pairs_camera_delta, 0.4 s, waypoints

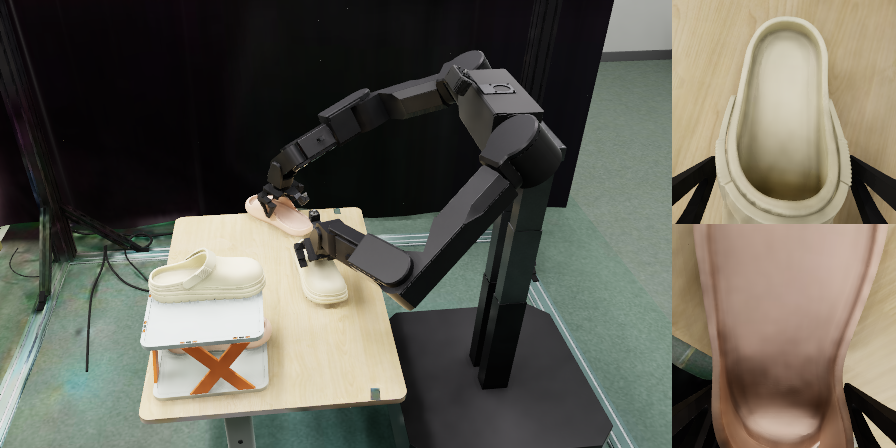R -180 -52 1987, -14 75 65, -63 44 -64, 99. L -46 98 1720, -19 46 87, 93 -20 31, 99. Camera 1122, 0 -83 -56

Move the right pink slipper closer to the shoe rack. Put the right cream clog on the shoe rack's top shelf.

R: position x=+0 y=-1 z=+0 rotation rx=-0.1 ry=-0.3 rz=+0.2 grip=-47 | L: grip=-55
